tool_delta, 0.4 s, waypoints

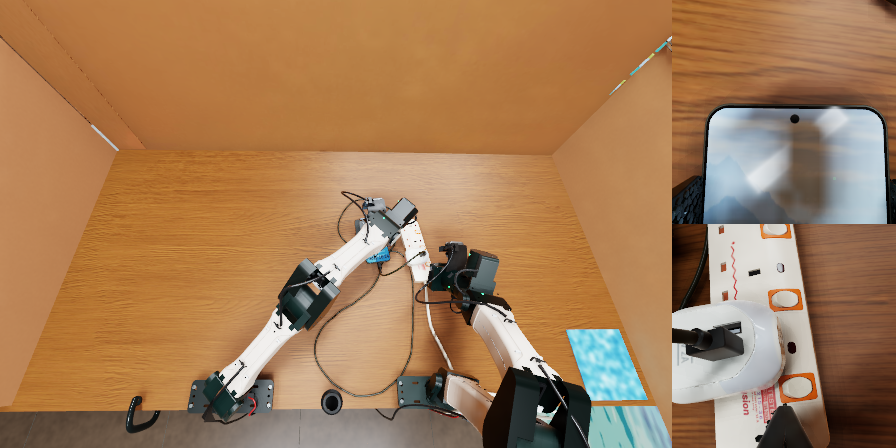R 289 790 252, -19 77 61, 98 21 4, 0. L 128 833 398, -6 86 51, 99 -1 13, 76. Camera 851, 1 90 44, 100 -2 0

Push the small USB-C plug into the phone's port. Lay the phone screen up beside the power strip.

R502501504500500500501 L501499502501501499519
